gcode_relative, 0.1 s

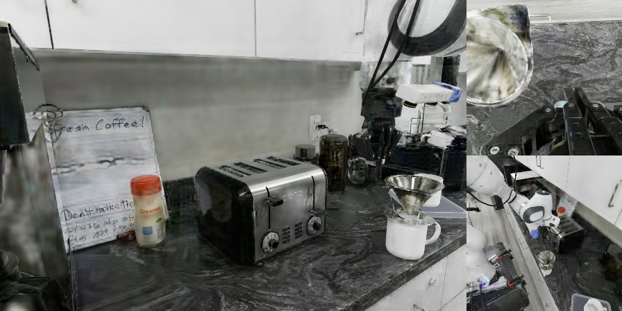R 421 -69 206, 2 0 -100, 15 99 1, 7. Camera 143 516 375, 78 -59 -21, -61 -79 -3

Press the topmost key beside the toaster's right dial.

G91 G1 X6.4 Y11.6 Z-5.1 A-1.8 B0.3 C0.4 S7.6
